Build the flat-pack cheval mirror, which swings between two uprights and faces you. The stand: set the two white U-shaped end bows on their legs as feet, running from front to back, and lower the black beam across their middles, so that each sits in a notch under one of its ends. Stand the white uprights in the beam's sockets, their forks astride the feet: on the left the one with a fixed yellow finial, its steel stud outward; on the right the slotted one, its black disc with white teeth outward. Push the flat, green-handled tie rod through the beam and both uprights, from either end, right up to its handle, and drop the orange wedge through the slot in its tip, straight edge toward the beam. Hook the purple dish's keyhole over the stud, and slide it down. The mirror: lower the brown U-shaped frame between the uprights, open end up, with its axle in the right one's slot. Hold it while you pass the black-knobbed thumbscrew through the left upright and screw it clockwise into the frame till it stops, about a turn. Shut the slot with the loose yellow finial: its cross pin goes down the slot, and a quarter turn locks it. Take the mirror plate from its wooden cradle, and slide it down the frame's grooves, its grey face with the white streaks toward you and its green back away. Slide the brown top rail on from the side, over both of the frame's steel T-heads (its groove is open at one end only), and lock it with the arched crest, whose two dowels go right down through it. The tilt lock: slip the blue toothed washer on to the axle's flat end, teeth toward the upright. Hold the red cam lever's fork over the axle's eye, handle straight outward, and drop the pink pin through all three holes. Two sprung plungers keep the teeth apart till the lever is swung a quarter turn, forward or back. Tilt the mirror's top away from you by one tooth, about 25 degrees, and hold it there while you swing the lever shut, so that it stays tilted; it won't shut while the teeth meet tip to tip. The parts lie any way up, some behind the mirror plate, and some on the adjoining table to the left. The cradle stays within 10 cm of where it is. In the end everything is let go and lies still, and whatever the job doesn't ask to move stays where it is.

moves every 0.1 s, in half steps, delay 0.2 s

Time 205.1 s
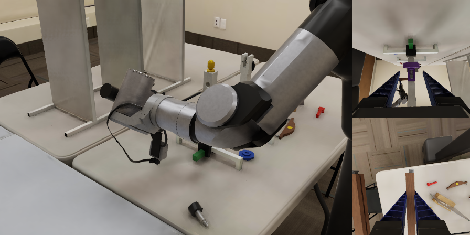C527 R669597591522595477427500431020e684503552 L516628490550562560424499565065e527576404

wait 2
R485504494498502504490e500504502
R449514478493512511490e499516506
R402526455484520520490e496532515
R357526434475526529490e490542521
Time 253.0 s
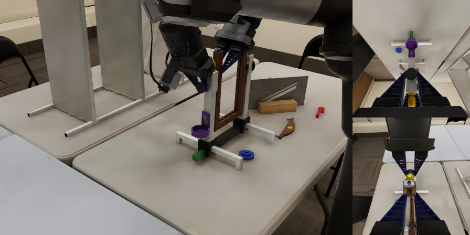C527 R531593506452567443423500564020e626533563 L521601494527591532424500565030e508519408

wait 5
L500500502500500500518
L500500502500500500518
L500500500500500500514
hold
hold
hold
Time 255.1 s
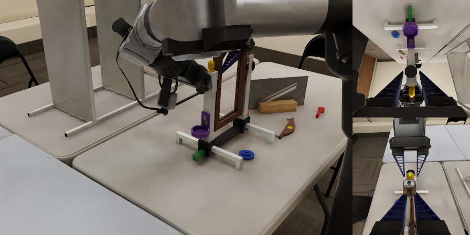C527 R531593506452567443423500564020e626533563 L522600496549565558424499565046e509531398

L498504498525498475500
L498504498525498475500
L496504496525498475500
L496504496525498475500
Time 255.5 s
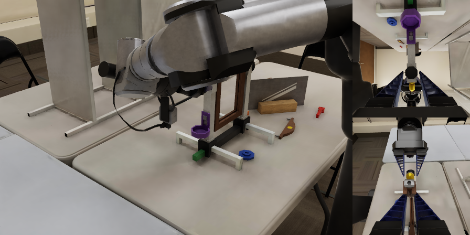C527 R531593506452567443423500564020e626533563 L522599496559543569424499565046e511543398

L496504498525496477500e527582521
L496504498525496477500e532584529
L494502497527498475500
L494504497489496455500
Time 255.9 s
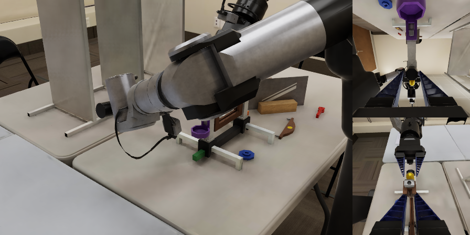C527 R531593506452567443423500564020e626533563 L522599496564517575424500565046e515556402

L496506498450496435500
L500500498442500432500
L504502498442502432500e504506496
L504500498442502434500e505510493
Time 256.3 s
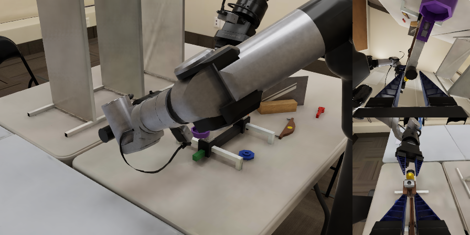C527 R531593506452567443423500564020e626533563 L521599495565504576427531561046e517564407

L502496498444500432500
L502498498444500432500
L502500498442500432500
L504500498442502432500
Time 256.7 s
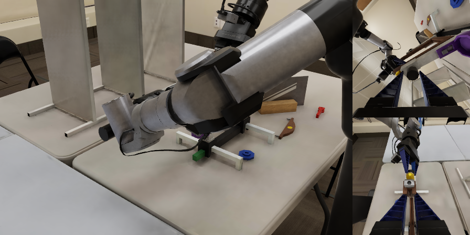C527 R531593506452567443423500564020e626533563 L522598495567502574465589529046e518564406

L504500498444502432500e504504498
L502500498442500432500e505508495
L500500500444498432500
L500500500444500432500
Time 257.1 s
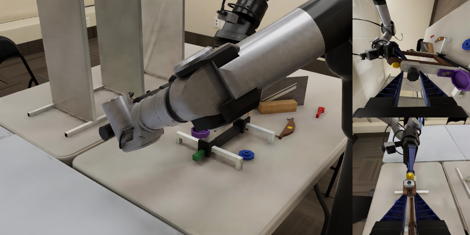C527 R531593506452567443423500564020e626533563 L522598495568500573510599491046e517563406

L500500500442502432500
L498500498442502432500
L498502498442500432500e502504498
L500504498442500432500e504506496
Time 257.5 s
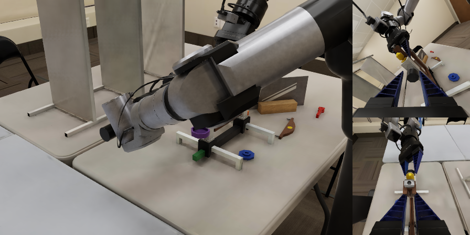C527 R531593506452567443423500564020e626533563 L522597495566496575561560449046e516562406

L500500502444500432500
L502502500467502462460
L498502498493500495460
L500502498500500500469
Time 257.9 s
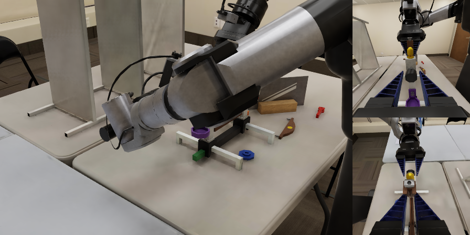C527 R531593506452567443423500564020e626533563 L522597496564495576576501435039e516562406

L500502498500500500472
L500502498500500500472
L500502498500500500472
hold
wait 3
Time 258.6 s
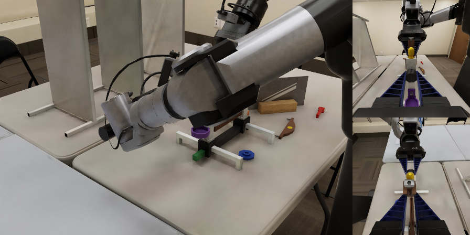C527 R531593506452567443423500564020e626533563 L522597495564495576576500435029e516561406

L502502500524500529490
L504502502549500561490
L506502503556500568490
L506502503556500568490
L506502503556500566490e519530494
L506502501558500566490e522532495
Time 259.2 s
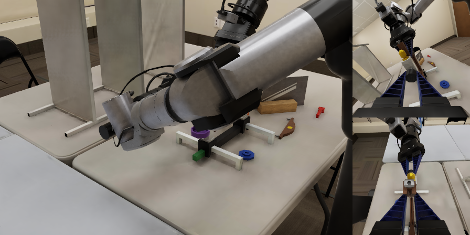C527 R531593506452567443423500564020e626533563 L522598496566496575565553445029e517563405

L502500502560498565490
L500500502556500568490
L500500502556500568490
L500500502558500566490
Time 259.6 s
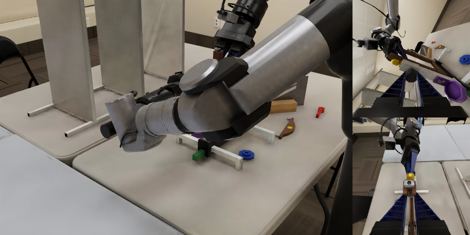C527 R531593506452567443423500564020e626533563 L523598496568499573524595479029e520568405

L500498502558500566490
L500498502558498568490
L502498504558498568490
L503496506558500566490
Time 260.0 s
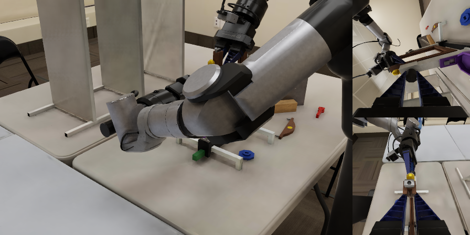C527 R531593506452567443423500564020e626533563 L523599496568502573472593523029e522570406

L500496504558502566490
L500496504558500568490
L500494504558500568490
L500494504558500568490
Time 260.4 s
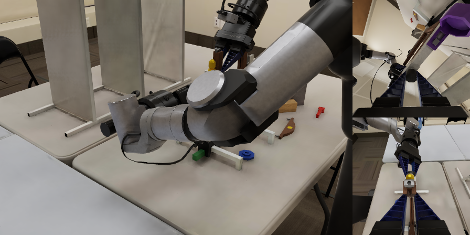C527 R531593506452567443423500564020e626533563 L523600497566505575433549556029e524573406

L500494504558502568490
L500494504558502566490
L500494504558500566490
L502494504558500568490e500500500
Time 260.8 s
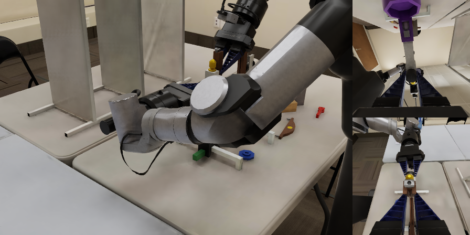C527 R531593506452567443423500564020e626533563 L523600497563505577424482563029e525575407

L502494504558502568490e500500500
L502494504556502568490
L502492504558502568490
L504494502558502568490
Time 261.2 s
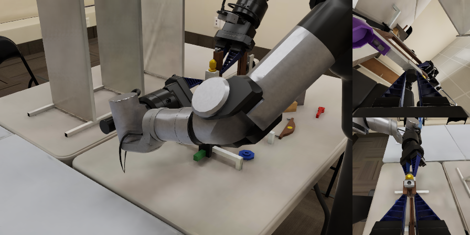C527 R531593506452567443423500564020e626533563 L523599498561504579451424542029e526575408

L504494502558500566490
L504494502558500566490
L504496502558502568490
L504496502556502568490
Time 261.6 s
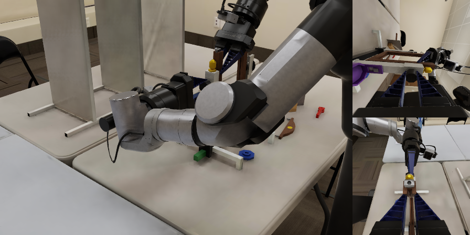C527 R531593506452567443423500564020e626533563 L523598498560500580499400501030e527577409

L504498500530500537490e500498496
L504500500507500507490e497496492
L506500499
L506500501
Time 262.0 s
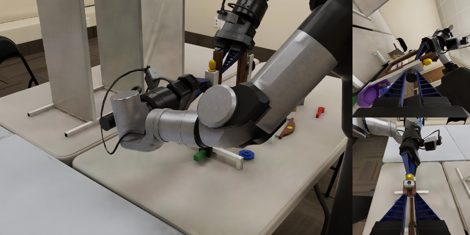C527 R531593506452567443423500564020e626533563 L523598498560498580534411471030e528578409

L500500500
hold
hold
hold
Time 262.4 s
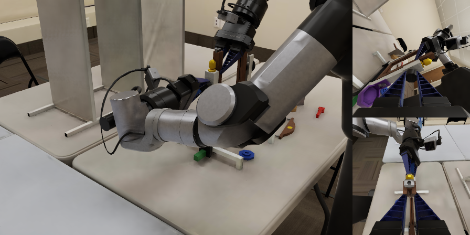C527 R531593506452567443423500564020e626533563 L523598498561498580534411471030e528578409

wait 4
L502500500500498500518
L502500500500498500518
L500500500500500500514
hold
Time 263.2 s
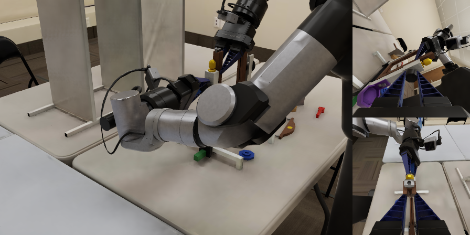C527 R531593506452567443423500564020e626533563 L523598498561498580534411471038e528578409

hold
hold
hold
L503500506
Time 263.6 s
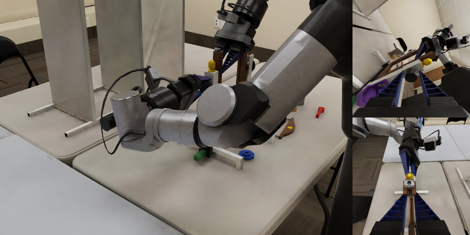C527 R531593506452567443423500564020e626533563 L523598498561498579534411471046e528578409

L507500509
L507500505
L506502503
L509502505
L511502507
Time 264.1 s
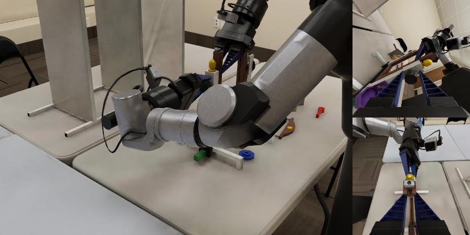C527 R531593506452567443423500564020e626533563 L524598500560498580535411471046e528578409

L511502505
R498498496 L511504505476502471500
R498498496 L510504503453502443500
R497498494 L512506501448504438500
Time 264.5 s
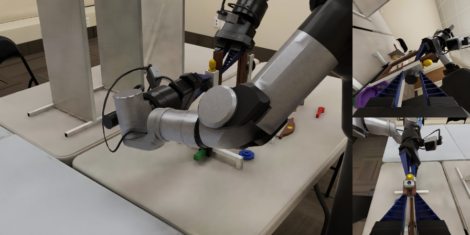C527 R531593507452567443423500564020e626533563 L524598500559498580531408475046e529578408

L500500500500500500500
L500500500500500500500
L500498502483500476500
L502502500493500493500
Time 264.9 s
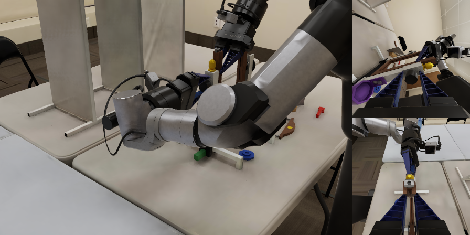C527 R531593507452567443423500564020e626533563 L523598500559499581518403485046e528578408

hold
hold
hold
hold
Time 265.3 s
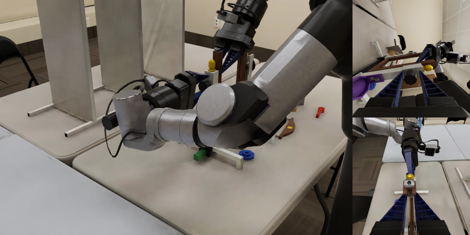C527 R531593507452567443424500564020e626533563 L523598500559499581512401490046e528577408

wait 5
L502500496509502511500
L501502494516502520500
L499502494519502522500
L499500492519502524500
L497500492519502524500
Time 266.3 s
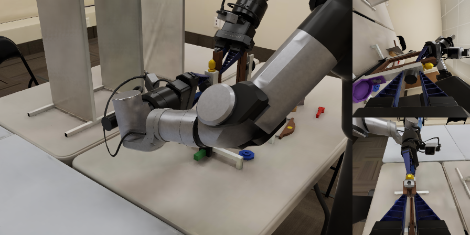C527 R531593506452567443423500564020e626533563 L524598499560498580522404482046e528578408

L497500492519502524500
L498502496486500484500
L498502498453500443500
L498504498444500434500
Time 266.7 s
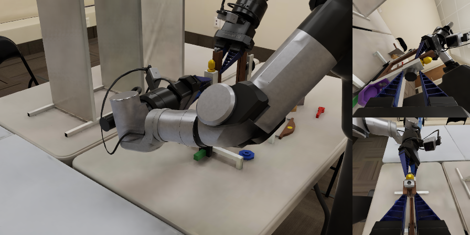C527 R531593506452567443423500564020e626533563 L524598498561498579532409472046e528577409

L498502500444500434500
L498502500444500436500e483482494
L498504500444500436500e483480494
L502508498442502434500
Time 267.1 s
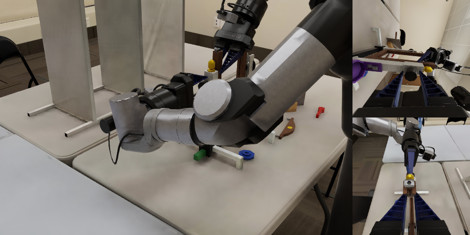C527 R531593506452567443423500564020e626533563 L523598498561500579484402512046e526576409

L502506498442502434500
L498502498444500436500
L498502498444500436500
L502502498444500434500
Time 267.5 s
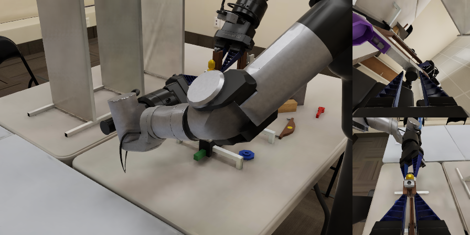C527 R531593506452567443423500564020e626533563 L523599498563503578441436550046e524573408

L502502498444500434500
L502502498444500436500
L500500498442500436500
L502498498444500434500
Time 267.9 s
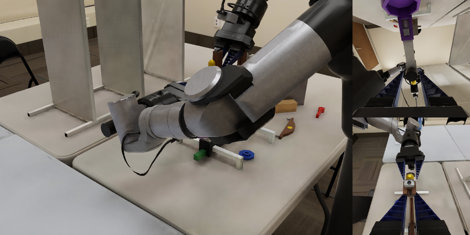C527 R531593506452567443423500564020e626533563 L524599498564504576424498564046e522571407

L504500500444500434500
L502500498444502436500
L502498498446502436500
L500500498444500434500
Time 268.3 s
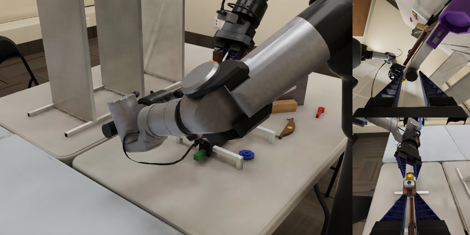C527 R531593506452567443423500564020e626533563 L524599497567504575440561551046e521569406

L500502498442500434500
L500498500444500436500
L502498500444500436500
L502498500444500434500
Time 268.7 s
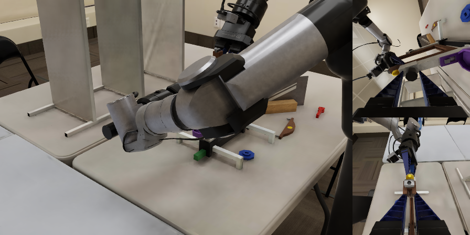C527 R531593506452567443423500564020e626533563 L524599497568501573482597515046e519567406

L500498500444500434500e502504498
L500498500444502434500e504506500
L498494500446500434500
L498498500444498436500
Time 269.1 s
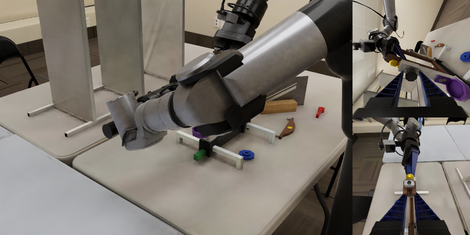C527 R531593506452567443423500564020e626533563 L524599497568499573532591472046e518565405

L498500500444500436500
L502500500470502463460e502506502
L500500500493500493460e506510499
L498498500502498500469
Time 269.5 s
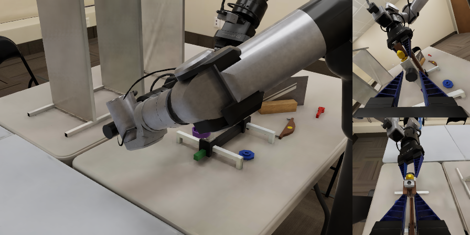C527 R531593506452567443423500564020e626533563 L524598497567496574565550444039e518564405

L498500500500498500471
L498500500500498500471
L498500498500500500471
hold
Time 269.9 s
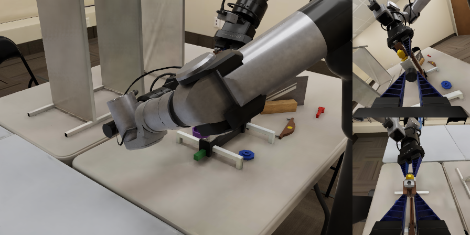C527 R531593506452567443423500564020e626533563 L524598497567496574566549443030e518565405

hold
hold
hold
L498500500518498520490
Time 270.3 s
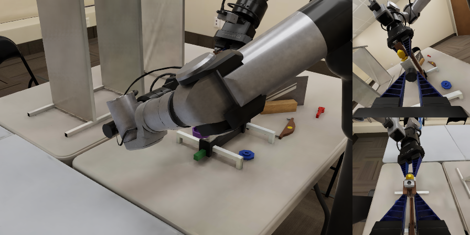C527 R531593506452567443423500564020e626533563 L524598497567496574566549443030e519565405

L500500502535498540490
L502500504540500546490
L505500505540500546490
L505500505540500546490
L506500503540500546490
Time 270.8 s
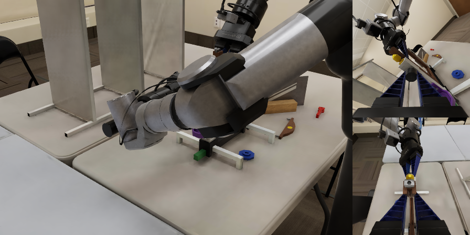C527 R531593506452567443423500564020e626533563 L524598498568498574547578459030e519566405

L506500503540500546490e514518498
L506500503542500545490e512518501
L504500502542500545490
L504500502539500544490
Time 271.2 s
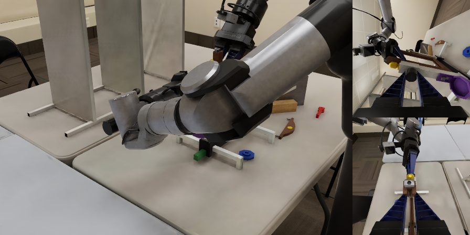C527 R531593506452567443423500564020e626533563 L525599498568500573519597482030e521569405

L504500502539502544490
L504500502540502546490
L504500502540500546490
L504500502540500546490
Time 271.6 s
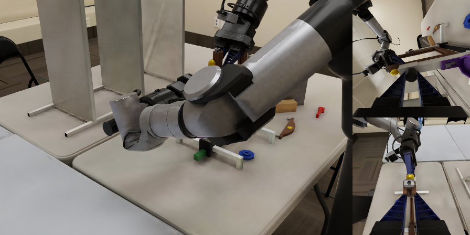C527 R531593506452567443423500564020e626533563 L525599498568502573479596517030e522571406

L504500504540502546490
L504500504540502546490
L504500504542500545490
L504500502542500545490
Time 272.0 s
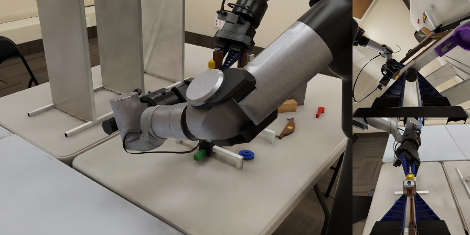C527 R531593506452567443423500564020e626533563 L524599498567504574447573543030e523572406

L504500502540502546490
L504500502540502546490
L504500504540500546490
L504500504540500546490
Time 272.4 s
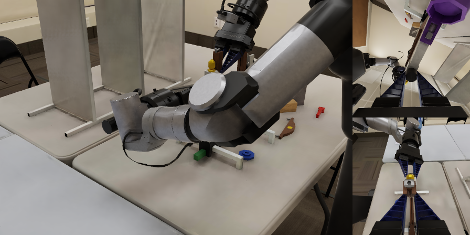C527 R531593506452567443423500564020e626533563 L524599499565505575428533560030e525574407

L504498504540502546490
L504498504540502546490
L500500500500500500490
L500500500500500500490
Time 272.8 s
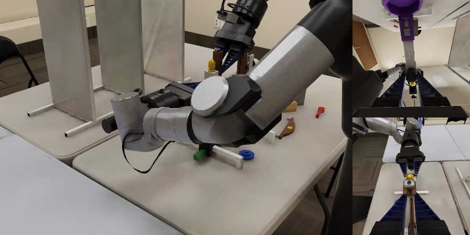C527 R531593506452567443423500564020e626533563 L524599499564505577424487564030e526575408

L500500500512500515490
L502500502505500505490
hold
hold
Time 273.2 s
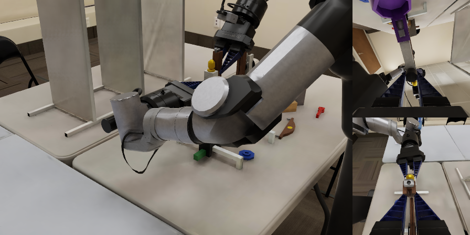C527 R530593506452567443423500564020e626533563 L524599499563505577425482563030e526575408

L502500502500500500516
L502500502500500500516
L502500500500500500513
hold
hold
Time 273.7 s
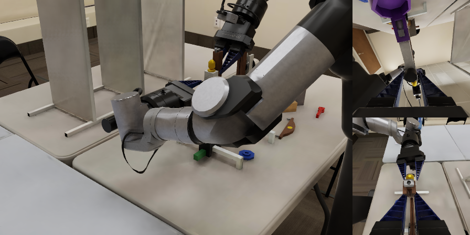C527 R531593506452567443423500564020e626533563 L524599499563505577425482563044e526575408

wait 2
L491500491
L486498484
L482498484
L489496493
